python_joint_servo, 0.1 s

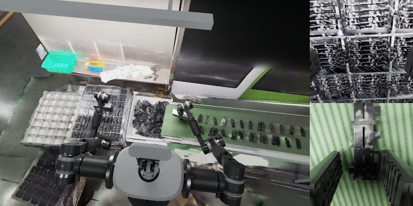R joints -58 87 59 -87 3 109 43, 536 -222 239, 17 -21 -96, -29 -94 16, 35. L joints -110 -92 102 -108 -3 129 -12, 483 429 299, -1 0 -100, -2 -100 0, 80. Camera -97 -20 1582, 49 3 -87, 11 -99 2
right.servo_j([-1.020, 1.513, 1.036, -1.513, 0.047, 1.907, 0.749])
right.gripper.move(0.035)
left.servo_j([-1.927, -1.600, 1.774, -1.887, -0.059, 2.255, -0.217])
left.gripper.move(0.080)

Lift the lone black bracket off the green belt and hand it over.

right.servo_j([-1.019, 1.513, 1.036, -1.505, 0.047, 1.905, 0.748])
right.gripper.move(0.034)
left.servo_j([-1.929, -1.607, 1.769, -1.885, -0.057, 2.256, -0.217])
